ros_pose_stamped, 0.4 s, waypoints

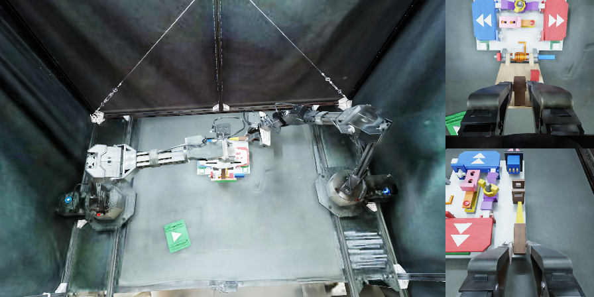R 256 -107 44, 2 70 -71, 100 -4 0, 16. L 69 5 194, 21 0 -98, -3 -100 0, 16. Camera -269 8 1036, 44 -1 -90, -5 -100 -2
right_pose: {position: {x: 0.2561, y: -0.1073, z: 0.0441}, orientation: {x: -0.666, y: -0.642, z: -0.273, w: 0.265}}
right_gripper: {position: 0.0161}
left_pose: {position: {x: 0.0690, y: 0.0047, z: 0.1942}, orientation: {x: 0.994, y: -0.014, z: 0.105, w: 0.001}}
left_gripper: {position: 0.0158}

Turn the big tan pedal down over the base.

right_pose: {position: {x: 0.2562, y: -0.1074, z: 0.0441}, orientation: {x: -0.666, y: -0.642, z: -0.274, w: 0.264}}
right_gripper: {position: 0.0000}
left_pose: {position: {x: 0.1307, y: 0.0014, z: 0.1947}, orientation: {x: 0.995, y: -0.007, z: 0.097, w: 0.008}}
left_gripper: {position: 0.0000}
